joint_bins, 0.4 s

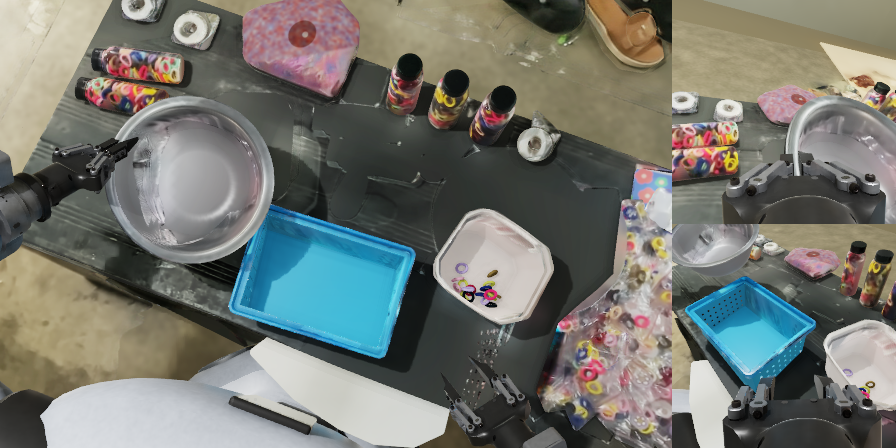R joints -109 68 44 116 -6 -9 -54, 229 -190 204, 47 57 -67, 77 -64 -1, 46. L joints 98 -22 -15 -94 -76 -14 10, 381 384 204, 79 -32 -53, -17 -93 32, 6. Camera 145 -35 1260, 21 8 -98, 35 -94 0

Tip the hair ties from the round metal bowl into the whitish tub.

128 128 128 128 128 128 128 130 106 93 135 173 118 157 147 0
